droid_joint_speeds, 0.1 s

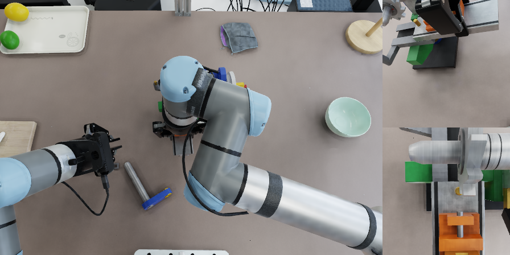R joints 29 -41 87 -95 108 64, 429 1 112, 1 0 -100, 10 -99 1, 57. L joints -21 -101 -110 -130 -81 6, 400 181 125, 45 -36 -82, -89 -20 -40, 18. Camera 211 -16 774, 34 -2 -94, 0 -100 1

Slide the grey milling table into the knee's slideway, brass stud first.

[0.00, 0.01, -0.01, 0.00, 0.00, 0.00, 0.81, 0.00, 0.00, 0.00, 0.00, 0.00, 0.00, 0.79]
